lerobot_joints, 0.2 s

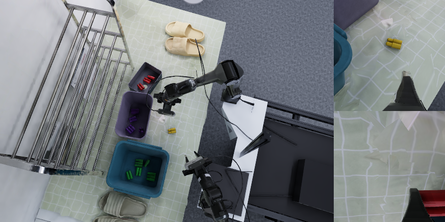R joints 30 102 -82 -9 66 -61, 341 -137 120, 20 -8 -98, 98 9 19, 42. L joints -56 37 -23 10 24 -16, 146 112 178, 50 -64 -58, -77 -64 5, 43. Camera 239 219 1309, 6 -25 -97, -97 -26 0
{"right_j1.pos": 29.9, "right_j2.pos": 102.2, "right_j3.pos": -81.7, "right_j4.pos": -8.5, "right_j5.pos": 66.3, "right_j6.pos": -60.7, "right_grip.pos": 41, "left_j1.pos": -55.6, "left_j2.pos": 37.0, "left_j3.pos": -22.8, "left_j4.pos": 9.7, "left_j5.pos": 23.7, "left_j6.pos": -15.8, "left_grip.pos": 43}

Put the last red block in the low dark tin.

{"right_j1.pos": 19.5, "right_j2.pos": 103.1, "right_j3.pos": -84.0, "right_j4.pos": -4.6, "right_j5.pos": 65.3, "right_j6.pos": -42.9, "right_grip.pos": 0, "left_j1.pos": -55.6, "left_j2.pos": 37.0, "left_j3.pos": -22.8, "left_j4.pos": 9.7, "left_j5.pos": 23.7, "left_j6.pos": -15.8, "left_grip.pos": 43}
